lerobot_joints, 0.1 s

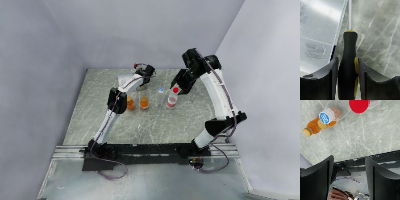R joints 20 96 118 -92 -4 55, 281 -159 300, 31 17 -94, -52 -80 -32, 49. L joints -34 150 138 -53 -42 -50, 537 70 59, 65 37 -67, 47 -88 -4, 30. Camera -124 8 855, 52 -3 -85, -2 -100 2
{"right_j1.pos": 20.3, "right_j2.pos": 95.5, "right_j3.pos": 117.8, "right_j4.pos": -92.2, "right_j5.pos": -3.7, "right_j6.pos": 55.2, "right_grip.pos": 56, "left_j1.pos": -33.9, "left_j2.pos": 149.9, "left_j3.pos": 138.5, "left_j4.pos": -52.8, "left_j5.pos": -41.8, "left_j6.pos": -49.8, "left_grip.pos": 34}

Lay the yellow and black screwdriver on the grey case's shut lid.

{"right_j1.pos": 20.3, "right_j2.pos": 95.5, "right_j3.pos": 117.8, "right_j4.pos": -92.2, "right_j5.pos": -3.7, "right_j6.pos": 55.2, "right_grip.pos": 56, "left_j1.pos": -34.3, "left_j2.pos": 136.9, "left_j3.pos": 117.1, "left_j4.pos": -32.7, "left_j5.pos": -47.2, "left_j6.pos": -41.0, "left_grip.pos": 0}
